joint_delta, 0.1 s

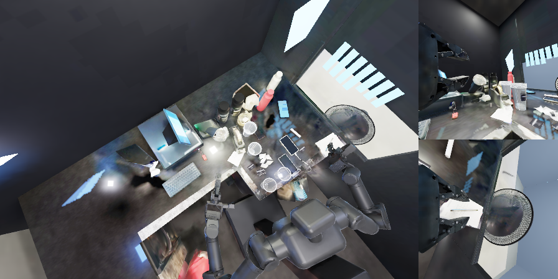R joints 45 -37 -45 -134 -92 27 -70, 290 -602 104, 42 -66 -62, -84 -54 0, 49. L joints 44 48 22 -125 -48 -15 20, 408 266 215, 85 -50 15, 16 -1 -99, 50. Camera 349 353 1325, 26 -10 -96, -37 -93 0

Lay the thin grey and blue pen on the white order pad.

done
